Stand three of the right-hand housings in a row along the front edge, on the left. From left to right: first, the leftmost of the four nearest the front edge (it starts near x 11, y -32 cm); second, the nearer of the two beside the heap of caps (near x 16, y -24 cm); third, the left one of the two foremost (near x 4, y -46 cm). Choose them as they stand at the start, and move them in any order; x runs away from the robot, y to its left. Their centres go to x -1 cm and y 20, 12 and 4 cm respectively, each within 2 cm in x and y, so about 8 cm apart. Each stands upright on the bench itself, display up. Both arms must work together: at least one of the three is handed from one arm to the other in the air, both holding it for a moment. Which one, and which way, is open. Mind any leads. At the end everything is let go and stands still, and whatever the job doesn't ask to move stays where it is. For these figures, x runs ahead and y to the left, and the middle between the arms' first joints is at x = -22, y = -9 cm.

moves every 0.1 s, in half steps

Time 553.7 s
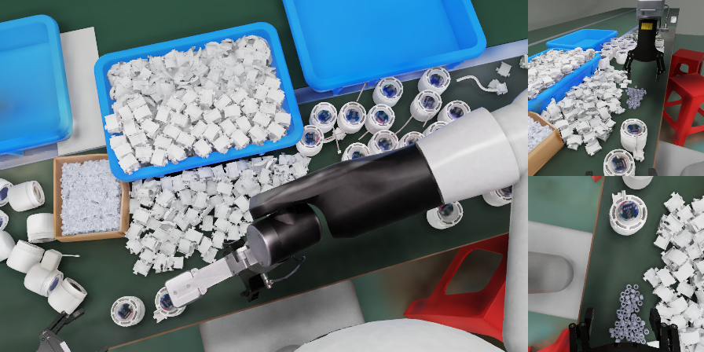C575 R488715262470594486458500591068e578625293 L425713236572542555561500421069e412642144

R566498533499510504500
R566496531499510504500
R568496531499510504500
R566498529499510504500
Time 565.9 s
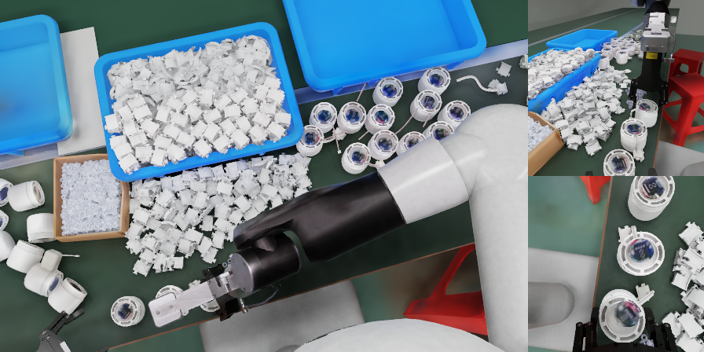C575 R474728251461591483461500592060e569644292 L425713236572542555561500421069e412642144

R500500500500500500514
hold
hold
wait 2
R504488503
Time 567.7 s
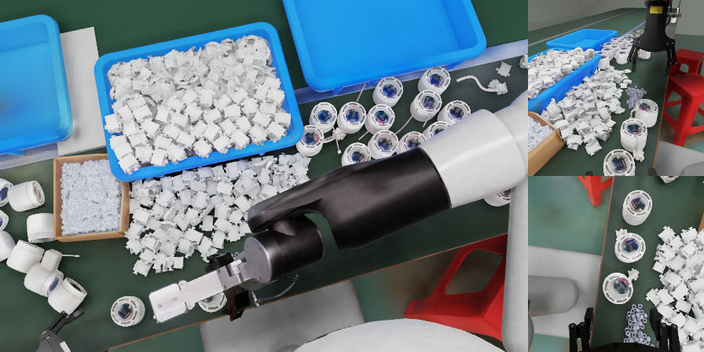C575 R479705254461590483462500592068e577626293 L425713236572542555561500421069e412642144

hold
hold
hold
hold
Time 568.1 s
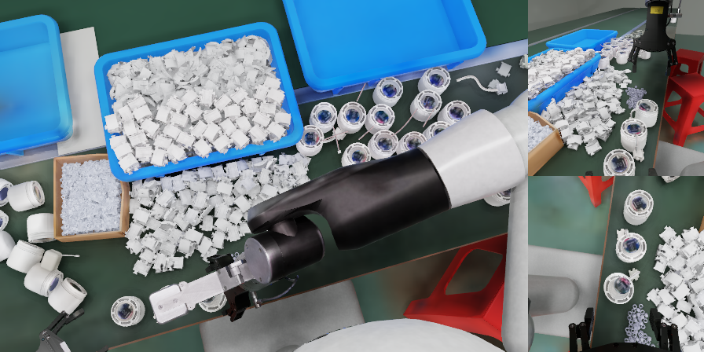C575 R480705253461591483462500592068e577626293 L425713236572542555561500421069e412642144

hold
hold
hold
hold
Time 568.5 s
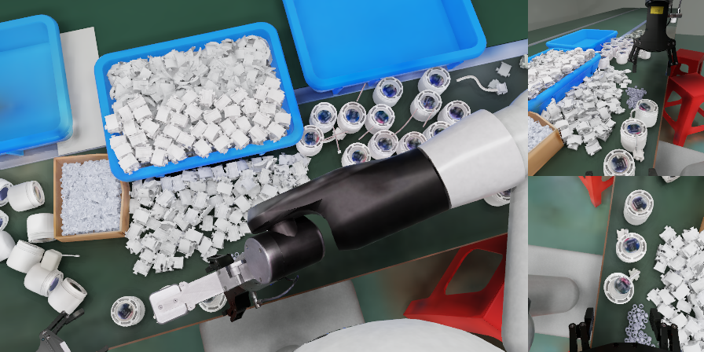C575 R480705253461591483462500592068e576626293 L425713236572542555561500421069e412642144

hold
hold
hold
hold
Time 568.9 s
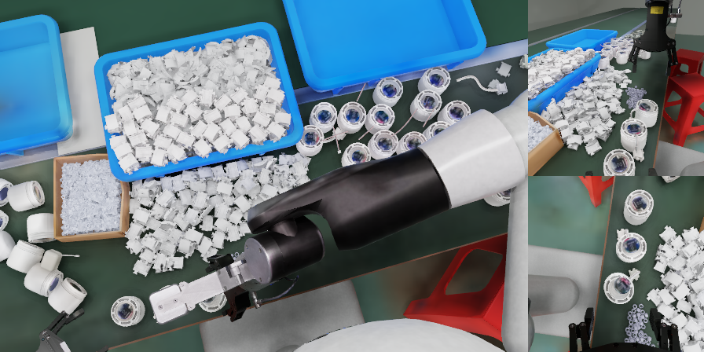C575 R480705253461591483462500592068e576626293 L425713236572542555561500421069e412642144

done
